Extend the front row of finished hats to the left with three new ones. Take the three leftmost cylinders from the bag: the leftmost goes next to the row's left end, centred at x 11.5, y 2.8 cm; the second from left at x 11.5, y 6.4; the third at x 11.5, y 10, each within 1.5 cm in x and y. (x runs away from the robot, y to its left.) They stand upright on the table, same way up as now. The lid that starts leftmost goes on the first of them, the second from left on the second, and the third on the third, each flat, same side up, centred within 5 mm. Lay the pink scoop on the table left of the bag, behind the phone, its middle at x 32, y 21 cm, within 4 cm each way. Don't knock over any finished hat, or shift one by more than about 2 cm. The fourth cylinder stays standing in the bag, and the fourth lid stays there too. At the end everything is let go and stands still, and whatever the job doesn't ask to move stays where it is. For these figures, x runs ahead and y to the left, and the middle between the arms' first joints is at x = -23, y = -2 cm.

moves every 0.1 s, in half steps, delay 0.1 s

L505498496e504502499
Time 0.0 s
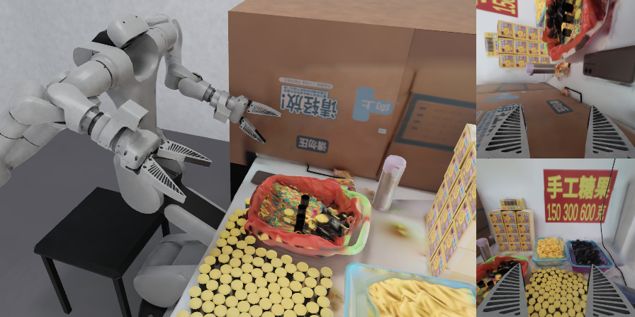C534 R480631419587538468465500406119e350650443 L534681560588539472463592512119e442618655

L517496483499502503500e515504499
L535486463495506504500e530504495
L552470444493510505500e543500495
L557454423493516505500e554500491
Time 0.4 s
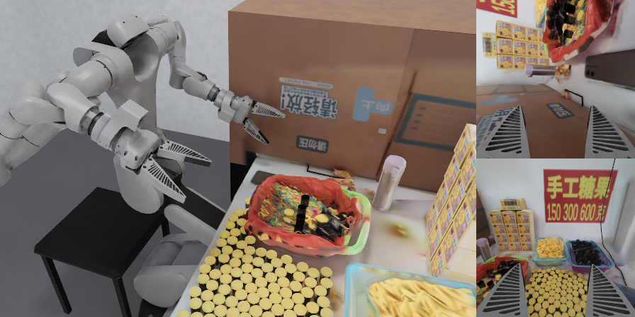C534 R480631419587538468465500406119e350650443 L539681557586541470460591511119e446618654

L557432406495520504500e562496488
L546412395497526503500e567488486
L534386391501530502500e565474486
L508380397505532502500e560468484
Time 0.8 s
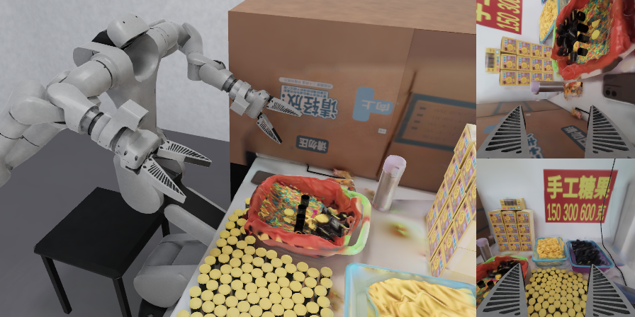C534 R480631419587538468465500406119e350650443 L548669539578545457457589515119e457616652

L487368407510532498500e552460485
L463370424517532494500e542452487
L446378446522532490500e526448490
L431396470526528490500e512450493
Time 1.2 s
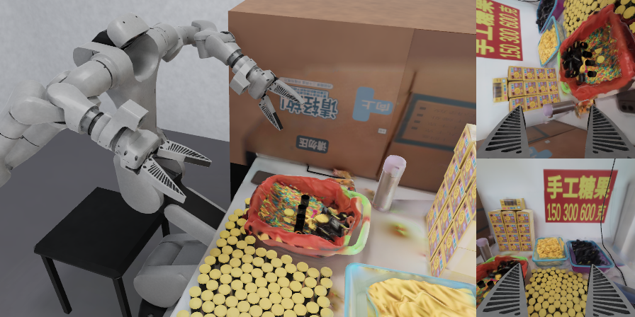C534 R480631419587538468465500406119e350650443 L543646524567551446460586533119e467608650

L425420494531524491500e504454494
L434430512531518486500e497458497
L441450524529512487500e493466498
L451464529526508488500e491474499
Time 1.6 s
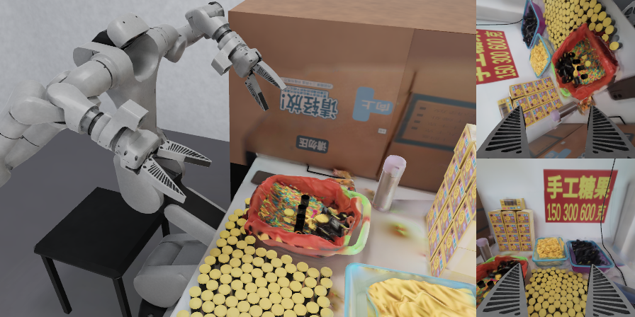C534 R480631419587538468465500406119e350650443 L529633524561560448470578555119e467600649

L467472525519506489500e489482500
L482484515512504491500e492490501
L489498506506502498500e497494499
L496502501
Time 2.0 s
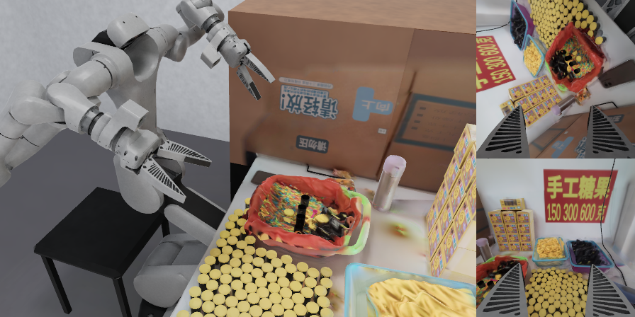C534 R480631419587538468465500406119e350650443 L523628528563562453476573564119e466597649

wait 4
Le500498500
Le502498499
Le504500499
L501500497498498501500e506500498
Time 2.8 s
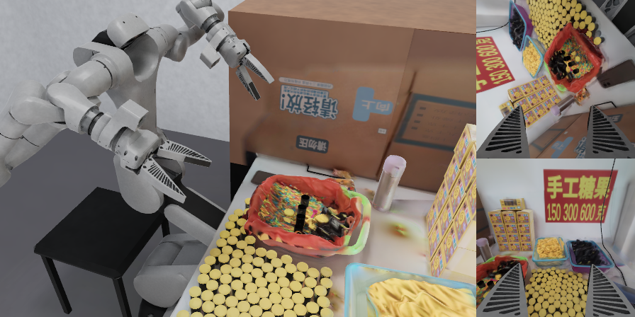C534 R480631419587538468465500406119e350650443 L522629528563562453476572565119e466596649

L503498497e507500497
L503496497496498501500e509500497
L502500495498498505500e511502496
L502500495496498506500e513500495
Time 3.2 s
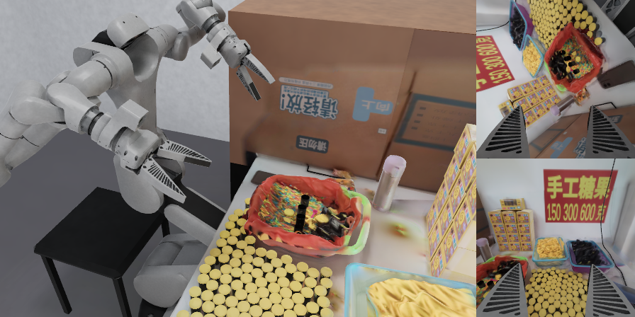C534 R480631419587538468465500406119e350650443 L523630527562563454474572564119e467596648

L509484495e511502496
L506494493495498504500e515500494
L506492493495496504500e517496494
L507490495496496506500e519494493
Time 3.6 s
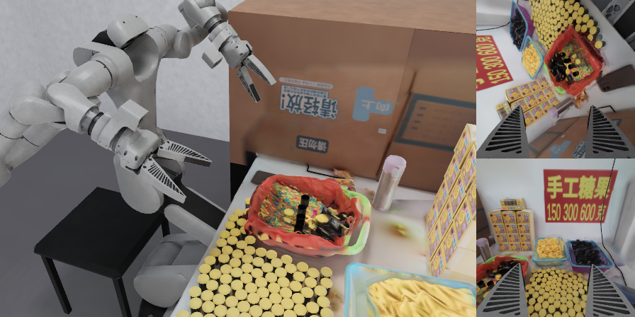C534 R480631419587538468465500406119e350650443 L523630526560565453471572563119e470596647

L509478495494496502500e515494494
L507482495494496502500e515492494
L507484495495496504500e515490494
L503486497498496505500e517486494
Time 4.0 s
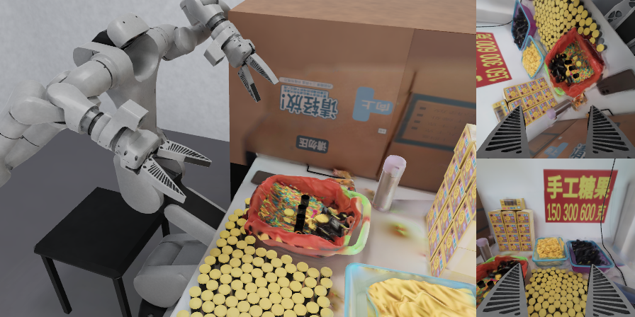C534 R480631419587538468465500406119e350650443 L524629526558566453466572560119e473594646

L506478498497496503500e515482494
L510464498495496498500e509484497
L503482503497494503500e511482496
L500486504498494507500e512474493
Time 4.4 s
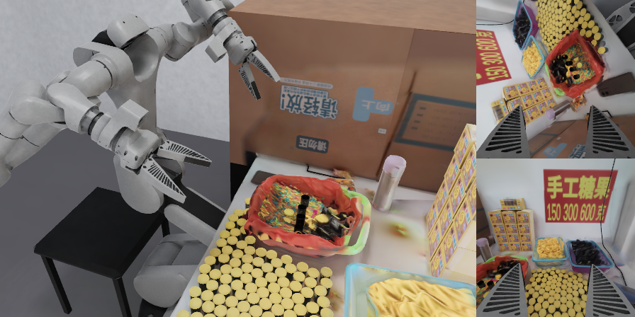C534 R480631419587538468465500406119e350650443 L524627525557568454462572559119e476591645

L502476506497494503500e511472494
L501476508497492503500e507468495
L495484510500492506500e507462495
L496476512500492504500e503458497
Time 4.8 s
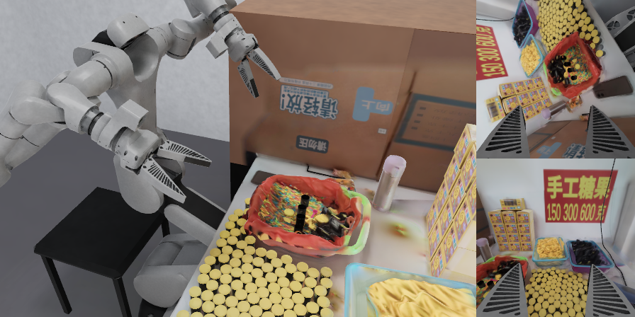C534 R480631419587538468465500406119e350650443 L524626527555571456456570557119e477587644

L496468512498492501500e494458500
L497470514497490499500e490462502
L498470518497490499500e488466502
L496468518499492498500e484470504
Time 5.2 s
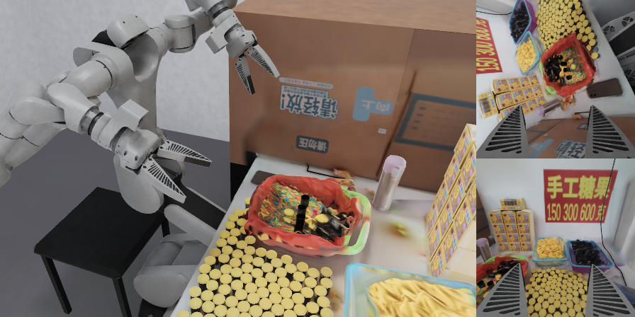C534 R480631419587538468465500406119e350650443 L522624530554573459450567554119e478581643

L491480521499492503500e486470503
L491476521498490501500e482472504
L491484522500488504500e486472503
L492474520497490499500e482474504
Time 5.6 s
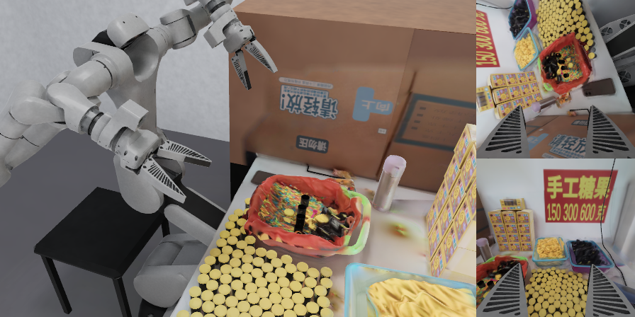C534 R480631419587538468465500406119e350650443 L520622534554576463444565552119e475576644

L489478521497492499500e477482506
L489488523499492503500e479484506
L489490521501490502500e482482504
L489488521500490500500e484482504
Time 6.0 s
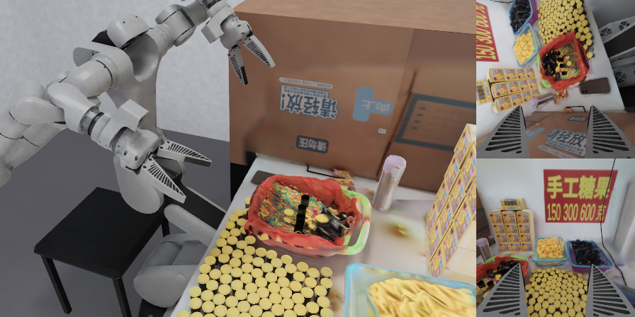C534 R480631419587538468465500406119e350650443 L518620538554577465440564549119e471573645

L490488519497492499500e481490505
L491494516498494501500e479496508
L493496515499494503500e485494506
L494494513e487494505
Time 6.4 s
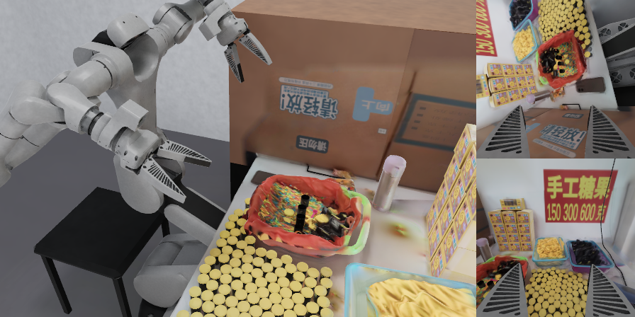C534 R480631419587538468465500406119e350650443 L516620541554577468437563546119e469570645

L494494513498494501500e489496504
L495494508e492494501
L496500506e496494500
L500502504e498496501
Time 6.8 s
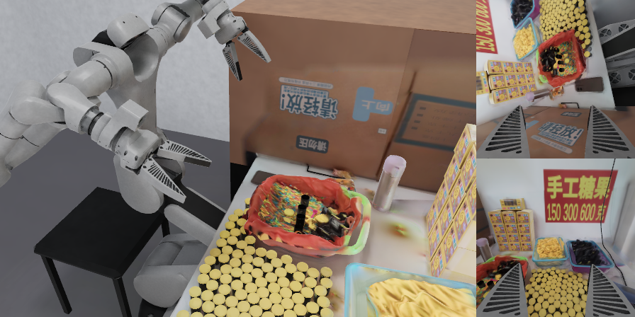C534 R480631419587538468465500406119e350650443 L515619543555577468436563544119e467570646

hold
hold
hold
hold
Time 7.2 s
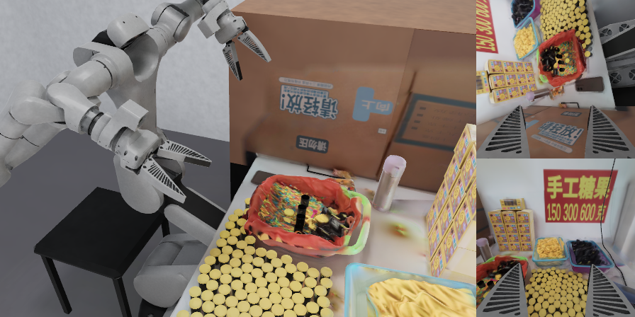C534 R480631419587538468465500406119e350650443 L515618543555577468436563543119e466570646

hold
hold
hold
L497502497501500502500e503490497
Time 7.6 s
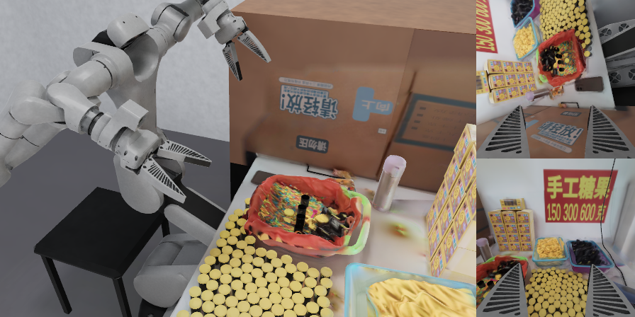C534 R480631419587538468465500406119e350650443 L515619543555577469436563544119e466569646

L489508489505504507500e511480489
L481512477507510514500e522464479
L468524465511514524500e533452468
L461530457514516531500e543438454
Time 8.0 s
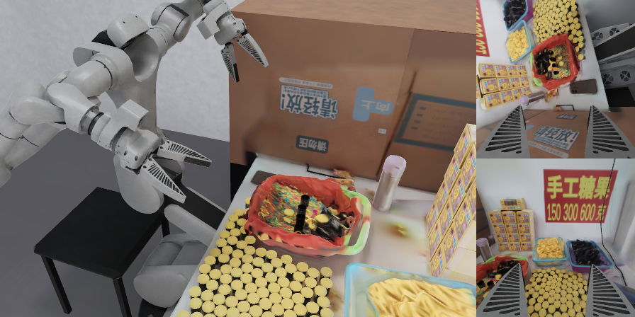C534 R480631419587538468465500406119e350650443 L512621540548582470433557548119e469565643

L454540451516516537500e552428438
L451544443517516541500e557426423
L452550439519514544500e561424407
L457556437520510548500e563428389
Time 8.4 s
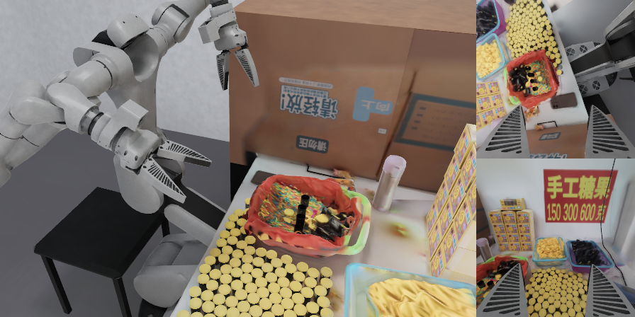C534 R480631419587538468465500406119e350650443 L502630531520595476426531560119e479553631

L467564433520504548500e564438374
L481572430519496544500e562450362
L498584432518490538500e556464353
L520596433518486532500e550480347
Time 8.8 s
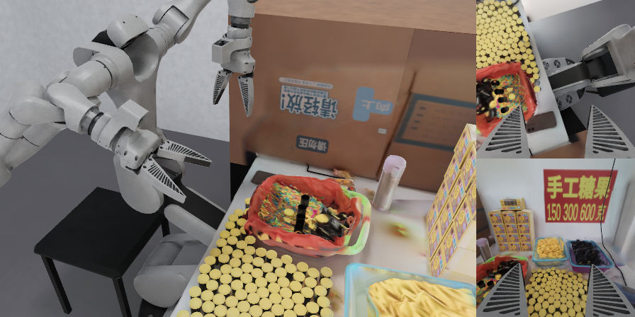C534 R480631419587538468465500406119e350650443 L497643519488599489421497561119e491541607

L543606437517482523500e541494342
L565614444514480514500e531510343
L584616452512480504500e522522351
L602614458511480496500e515534356
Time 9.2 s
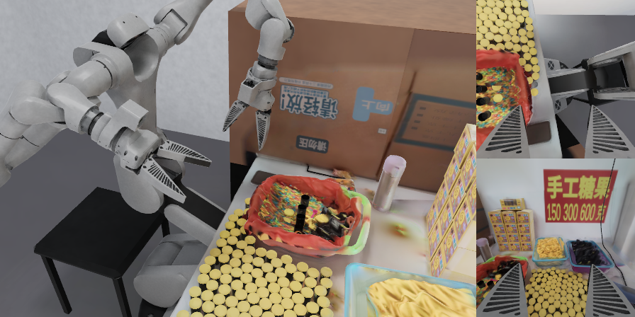C534 R480631419587538468465500406119e350650443 L507665508474596496415479548119e498541578

L615606464510484488500e506544366
L624592467508488480500e498548379
L622574467504492477500e491548395
L616558468502496476500e488548411
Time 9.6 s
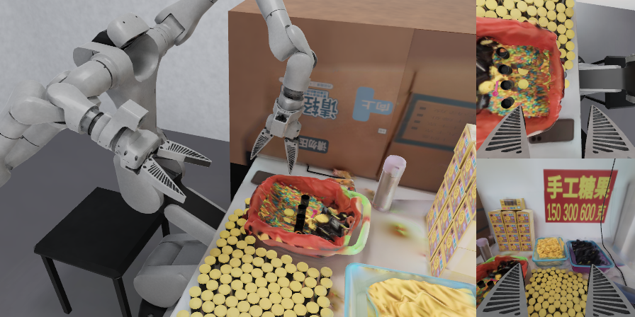C534 R480631419587538468465500406119e350650443 L531684503483599500408484535119e499548554

L603542466502500478500e487544426
L582528469501504480500e487538441
L560518473499504485500e488528457
L533510479499502492500e493516475
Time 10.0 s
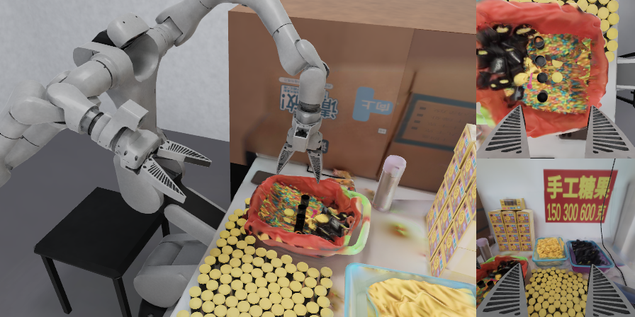C534 R480631419587538468465500406119e350650443 L550691498497600501406497534119e497556540

L512506487e498508488
L502504493
L500502496
L501504497
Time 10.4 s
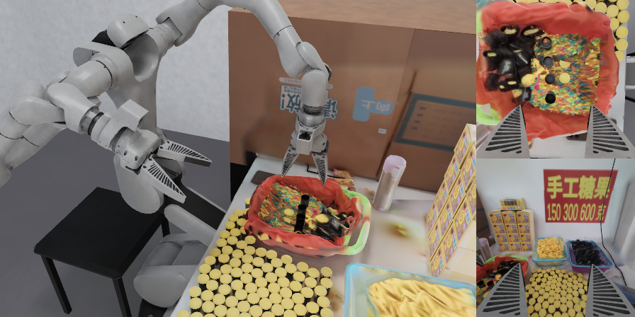C534 R480631419587538468465500406119e350650443 L553692496500600500406500534119e497557538

L499504498
hold
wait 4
L506518498499500498460
L509532497500500500460
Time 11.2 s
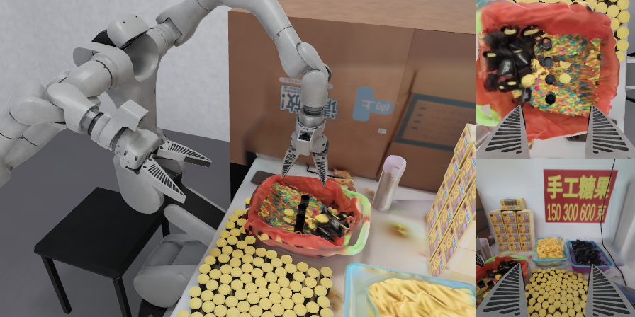C534 R480631419587538468465500406119e350650443 L554692496500600500406500534110e497558537

L507536497501500502460
L504528499500502500471e520520508
L502522499500502500480e519514510
L503520503
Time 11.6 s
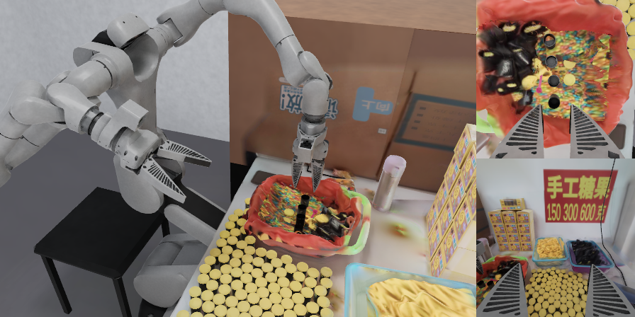C534 R480631419587538468465500406119e350650443 L555698495501600500406501535047e499562537

L505518502
L506514500
L506512500
L506512500
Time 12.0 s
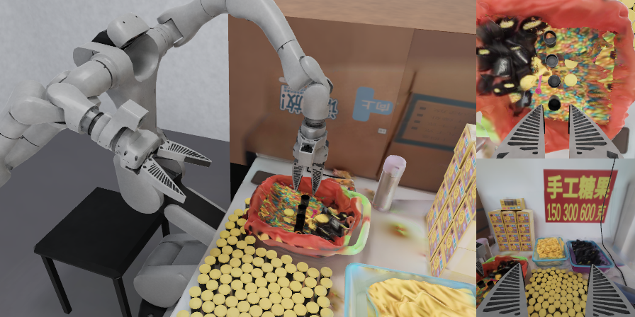C534 R480631419587538468465500406119e350650443 L556701495500600500406500534046e501565537

L504512500
L504510500
L503504501
Le507502508
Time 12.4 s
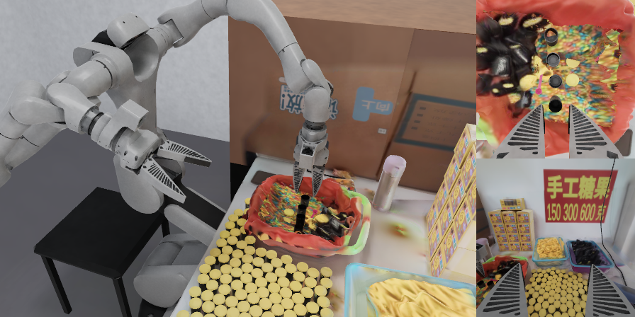C534 R480631419587538468465500406119e350650443 L556703495500600500406500534046e502566537

Le507502508
hold
hold
hold
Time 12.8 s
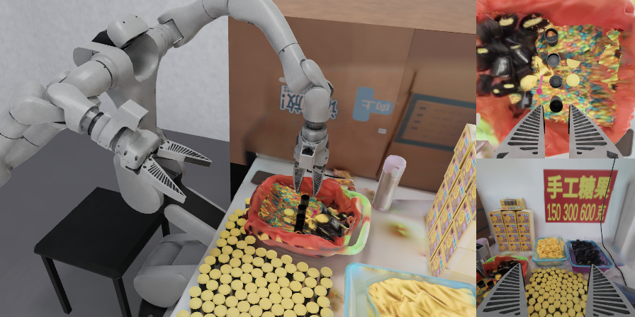C534 R480631419587538468465500406119e350650443 L556703495500600500406500534046e503566538

hold
hold
hold
hold
L500522500
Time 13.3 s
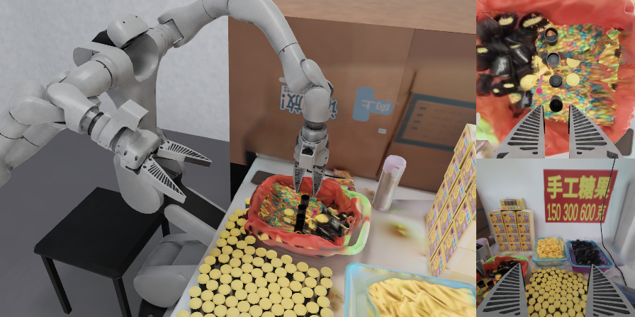C534 R480631419587538468465500406119e350650443 L557703495500600500406500535046e503567538

L500542500
L500548500
L500544500
L499526498500502500495
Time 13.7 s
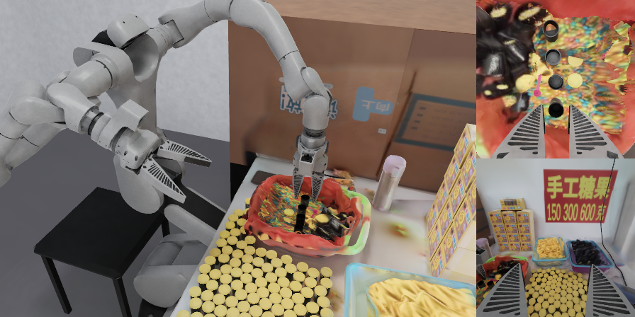C534 R480631419587538468465500406119e350650443 L556710495500600500406500534046e504570537

L499510498500502500495
L501500497500500500491
L504500499500500500491
L502500499500500500491
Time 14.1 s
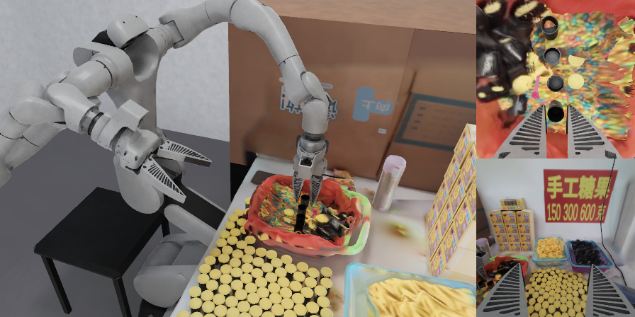C534 R480631419587538468465500406119e350650443 L557712495500600500406500534036e505572536

L498500501500500500491
L497500499500500500491
L499498498500500500491
L500498500500500500491
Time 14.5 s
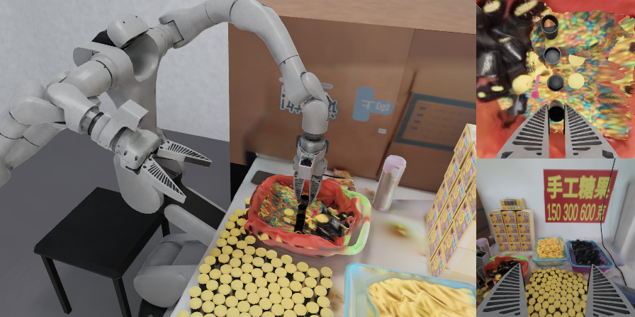C534 R480631419587538468465500406119e350650443 L556713495500600500406500535027e505572536

L502498499500500500495
L500498500500500500495
L500476500500500500495
L500454500500500500506
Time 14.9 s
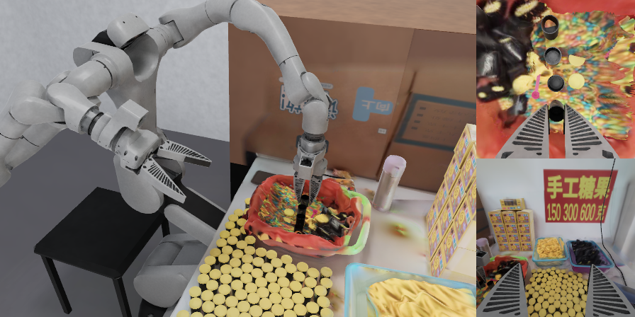C534 R480631419587538468465500406119e350650443 L556712495500600500406500535027e505572536

L502444499
L501446497
L500468500
L500488500
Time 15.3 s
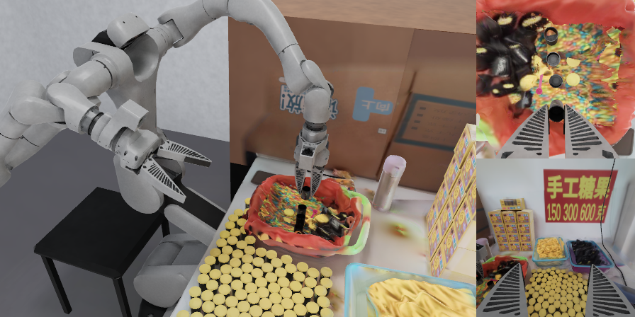C534 R480631419587538468465500406119e350650443 L557703495501600500406500535027e503566537

L496498501
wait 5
L484480504
L471462509
L460454513
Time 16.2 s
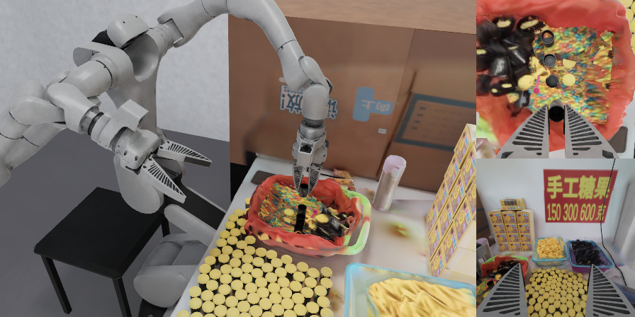C534 R480631419587538468465500406119e350650443 L554700496499600501406499535027e501563539

L451456516
L449462519
L446474520
L439488520
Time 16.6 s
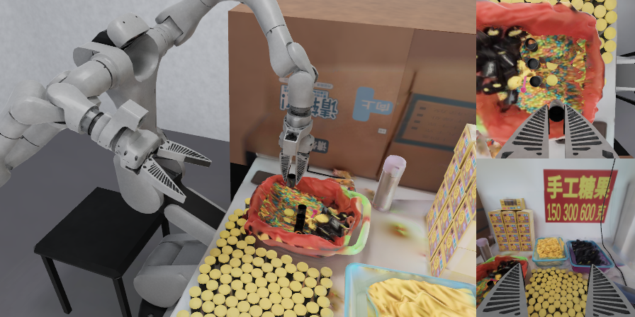C534 R480631419587538468465500406119e350650443 L543693499500600500406499535027e497552543

L438494523
L438496523
L436496522
L437496521
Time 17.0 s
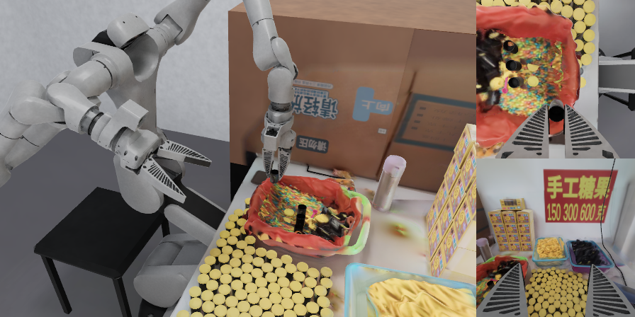C534 R480631419587538468465500406119e350650443 L529692503500600500406500535027e492545547

L438498523
L436500524
L437500521
L453526517
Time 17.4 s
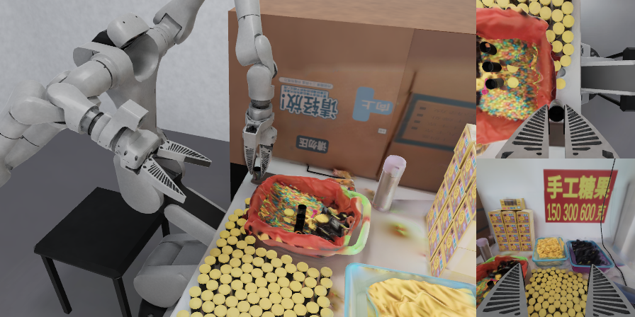C534 R480631419587538468465500406119e350650443 L516692507500600500406500534027e489540550

L464552513
L469558509
L479566506
L493570503
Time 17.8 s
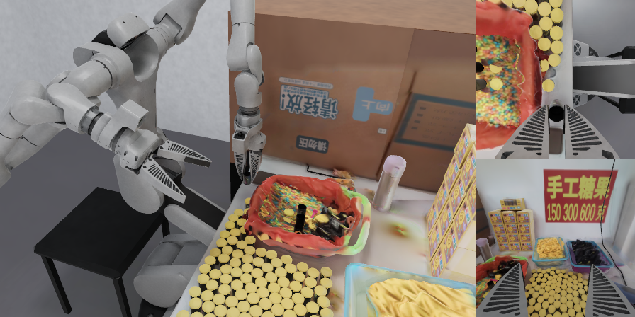C534 R480631419587538468465500406119e350650443 L509700509501600500406501534027e490542549

L494566502
L497548499
L499540498
L501536497
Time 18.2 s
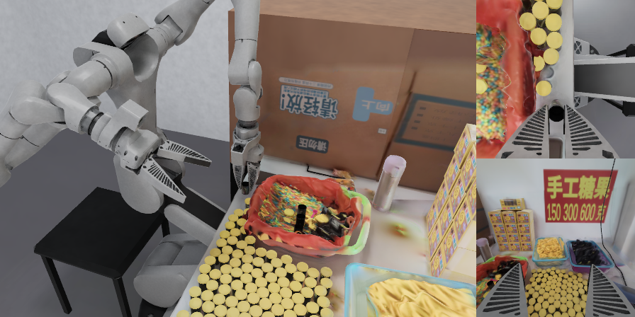C534 R480631419587538468465500406119e350650443 L508711509500600500406500534027e494549544

L502532499
L502528499
L503522497
L503518497
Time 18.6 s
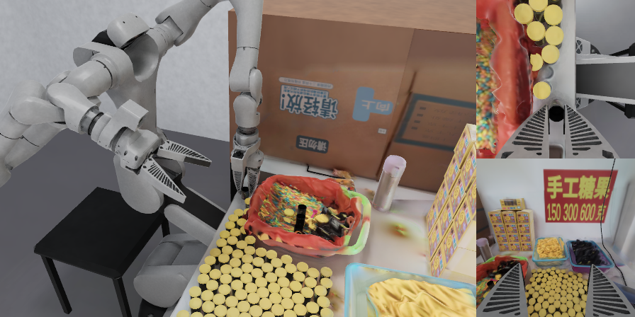C534 R480631419587538468465500406119e350650443 L508716510500600501406500534027e496552542

L504516499
L504518499
L504518499
L504516499
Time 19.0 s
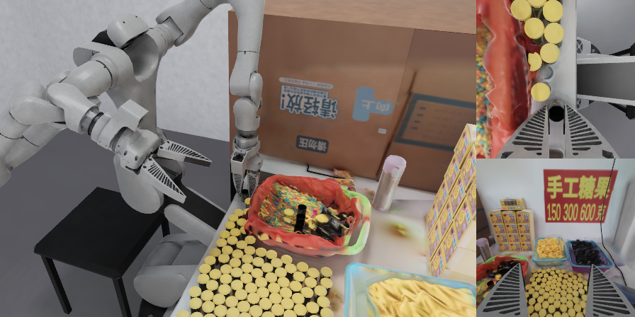C534 R480631419587538468465500406119e350650443 L508718510500600501406500534027e497554541

L503510497499502498514
L505506496499502498509
L503504497500500500505
L503502497
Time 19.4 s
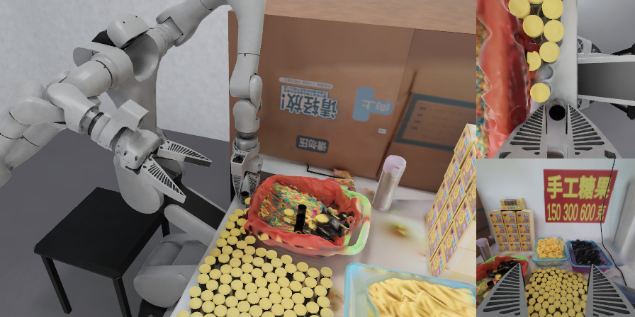C534 R480631419587538468465500406119e350650443 L508720509500600501406500534036e498555541

hold
hold
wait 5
L500478500
L500454500
